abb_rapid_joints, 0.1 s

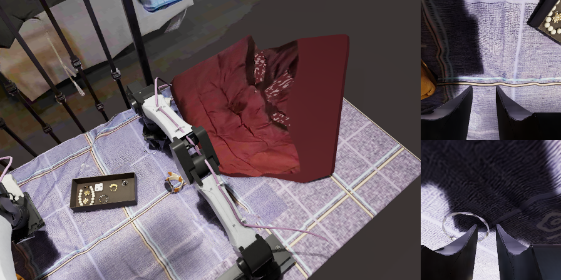R joints -1 155 144 -73 7 44, 509 -215 22, 9 -12 -99, -71 -71 2, 21. L joints -1 111 93 -53 0 0, 414 204 137, 34 0 -94, -1 -100 0, 27. Camera -37 -30 958, 41 -31 -86, -60 -80 0
T_ROB_R: MoveAbsJ [-0.9,155.0,143.7,-73.4,7.0,43.5], vmax, fine, tool0;
T_ROB_R: g_MoveTo 21.4;
T_ROB_L: MoveAbsJ [-0.8,110.5,93.3,-52.8,0.0,-0.1], vmax, fine, tool0;
T_ROB_L: g_MoveTo 26.9;

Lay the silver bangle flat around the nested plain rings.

T_ROB_R: MoveAbsJ [-0.9,155.1,142.2,-72.4,7.1,43.5], vmax, fine, tool0;
T_ROB_R: g_MoveTo 0.0;
T_ROB_L: MoveAbsJ [-0.8,109.7,93.9,-52.7,-0.3,-0.6], vmax, fine, tool0;
T_ROB_L: g_MoveTo 26.1;
